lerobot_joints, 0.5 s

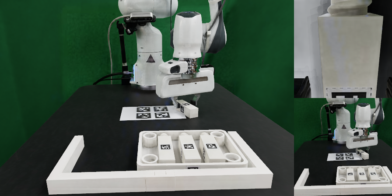R joints 17 23 8 -161 37 186 15, 313 86 31, 0 0 -100, -28 96 0, 49. Camera 1021 -97 274, -95 7 -29, 9 100 -2
{"j1.pos": 16.6, "j2.pos": 23.0, "j3.pos": 7.6, "j4.pos": -161.4, "j5.pos": 37.0, "j6.pos": 185.8, "j7.pos": 14.7, "grip.pos": 62}

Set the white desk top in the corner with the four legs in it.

{"j1.pos": 16.8, "j2.pos": 23.1, "j3.pos": 7.6, "j4.pos": -161.2, "j5.pos": 37.1, "j6.pos": 185.8, "j7.pos": 14.7, "grip.pos": 25}
